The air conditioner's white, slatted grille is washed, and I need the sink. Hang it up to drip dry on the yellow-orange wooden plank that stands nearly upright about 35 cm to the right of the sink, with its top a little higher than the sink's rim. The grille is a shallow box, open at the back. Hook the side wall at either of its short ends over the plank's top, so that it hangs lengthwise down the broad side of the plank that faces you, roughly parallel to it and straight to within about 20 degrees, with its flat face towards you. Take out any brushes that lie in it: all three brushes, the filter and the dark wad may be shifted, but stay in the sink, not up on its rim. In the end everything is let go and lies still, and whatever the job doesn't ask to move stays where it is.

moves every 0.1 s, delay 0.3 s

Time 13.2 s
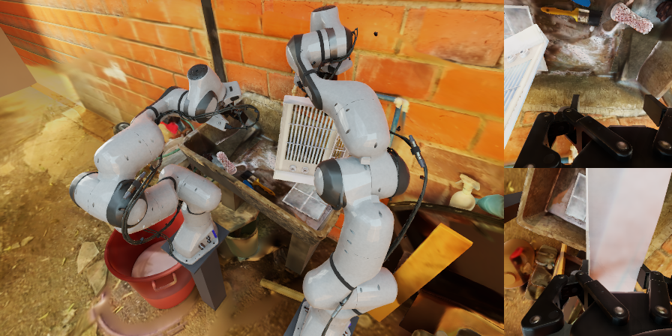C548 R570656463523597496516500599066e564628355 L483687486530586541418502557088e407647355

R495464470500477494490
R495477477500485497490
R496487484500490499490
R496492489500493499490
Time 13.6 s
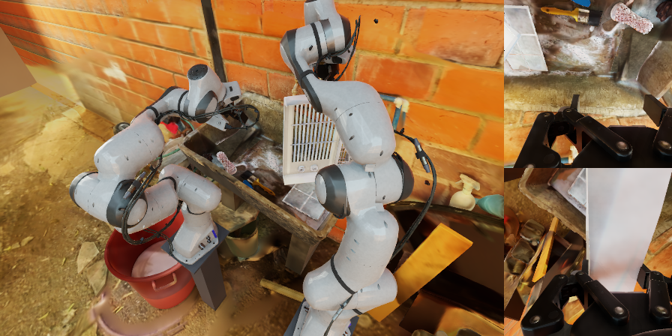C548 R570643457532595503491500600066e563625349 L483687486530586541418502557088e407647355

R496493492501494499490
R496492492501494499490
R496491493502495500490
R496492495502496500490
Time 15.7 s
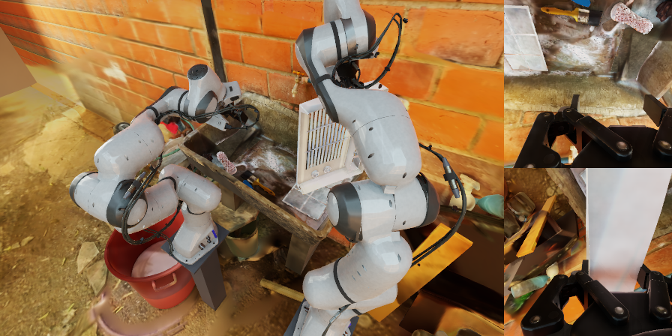C548 R581633444532594512462501593065e566619329 L483687486530586541418502557088e407647355

R528499462501480506490
R528499464501480506490
R526499466501481506490
R526499466501480506490
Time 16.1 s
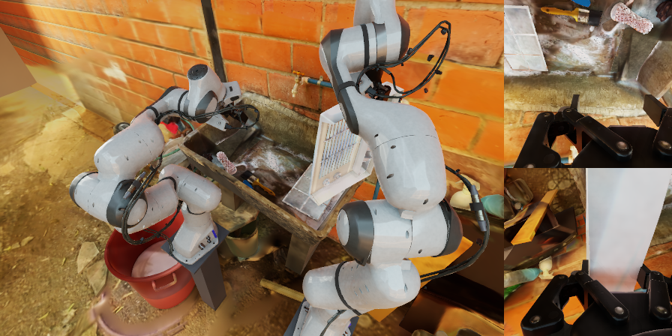C548 R591630433527595517446500584065e568618315 L483687486530586541418502557088e407647355

R526500467502480506490
R524500470502481506490
R525501471502480506490
R525501471502479507490
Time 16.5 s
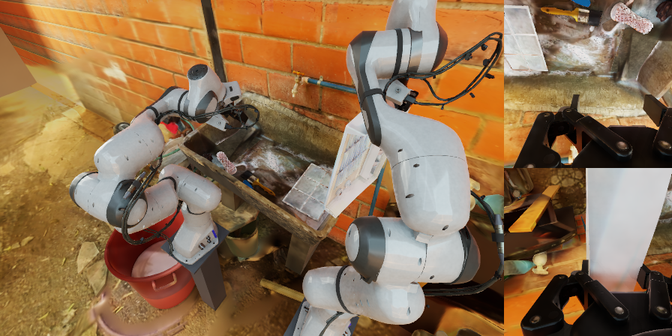C548 R602628422521596520431500572065e571619306 L483687486530586541418502557088e407647355

R522502474502480507490
R522503474502480507490
R522504473502479507490
R518504476502481507490
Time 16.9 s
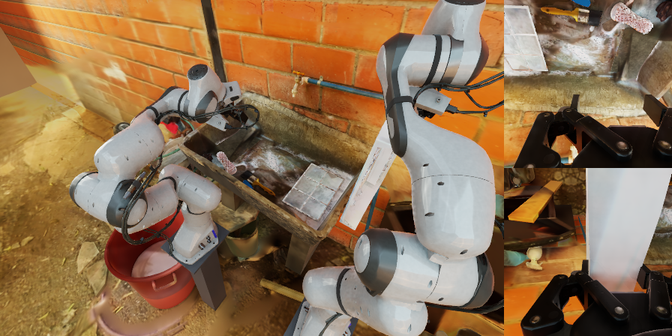C548 R612628413514596523419498558065e573621298 L483687486530586541418502557088e407647355

R518505474501480507490
R518506474501478507490
R514506478501480507490
R516507478501479508490
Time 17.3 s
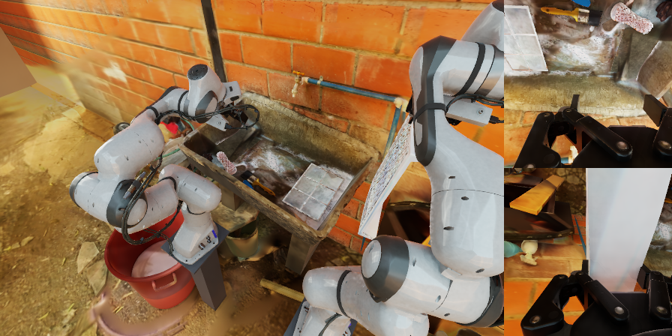C548 R623629405507596526410496542065e576622294 L483687486530586541418502557088e407647355

R517507478501478508490
R513505481501480508490
R515506481502479508490
R516507481502478507490
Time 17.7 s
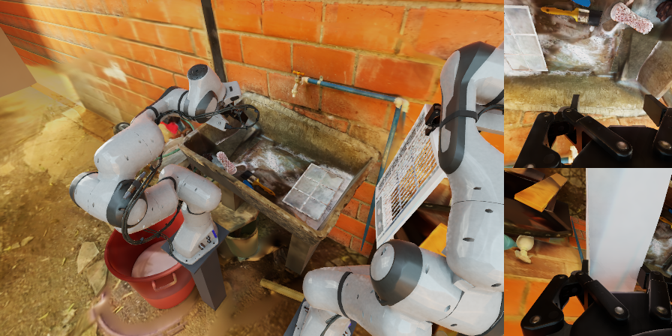C548 R633632396500597525403494525065e579624291 L483687486530586541418502557088e407647355

R512506485502481507490
R514509485502480507490
R515511485502478507490
R511509488502481507490
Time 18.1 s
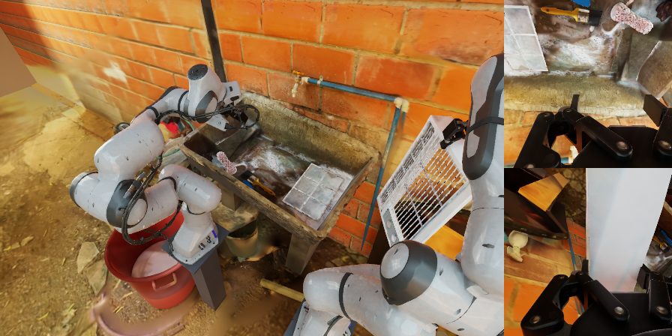C548 R642637389492597524401491505065e583625290 L483687486530586541418502557088e407647355

R513512488501480507490
R515515487501479507490
R512512490501481506490
R514516490500481506490
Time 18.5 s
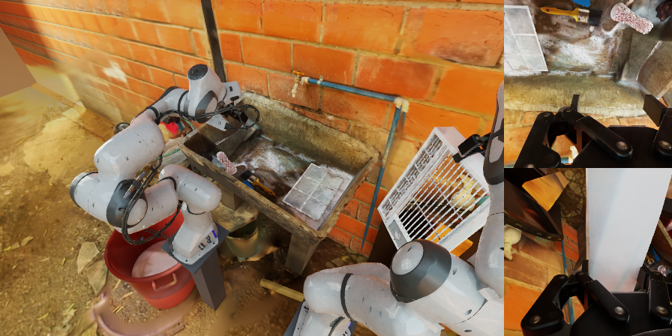C548 R649642383485596522402488487065e587626289 L483687486530586541418502557088e407647355

R516519489500480505490
R514518491500482504490
R515522491499481504490
R514525491499481504490
